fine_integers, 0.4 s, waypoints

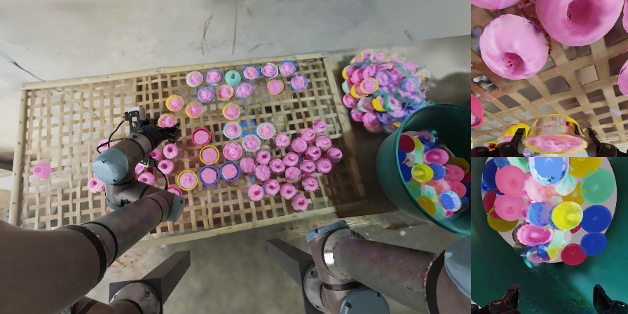R 352 -731 232, 50 0 -86, 0 100 0, 85. L 593 177 53, 66 -31 -68, 42 91 0, 70. Camera 262 -2 800, 24 -6 -97, -10 -99 4
35196,-73143,23155,-29,26154,-21,8549,59347,17695,5294,5047,22758,-2221,6968

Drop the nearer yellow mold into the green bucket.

38664,-58527,30876,-1055,26023,773,8601,58364,31591,8965,9917,24070,-991,2946
